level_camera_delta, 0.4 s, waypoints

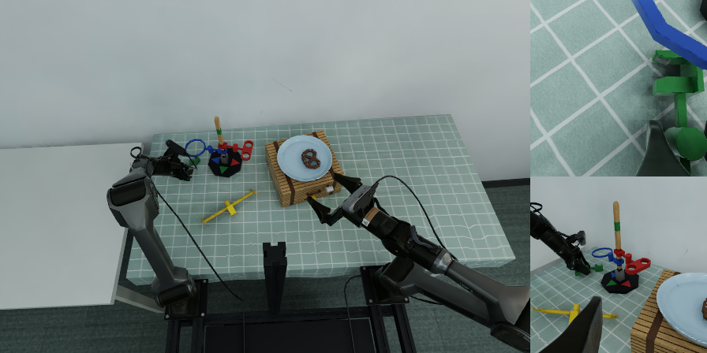R 140 717 370, -69 13 71, 72 8 69, 100. L -314 965 587, 35 82 45, 80 -1 -60, 31. Camera 981, -2 87 50, 100 2 0

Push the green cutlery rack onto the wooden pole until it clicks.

R500500500500500500500 L501500502501500501501
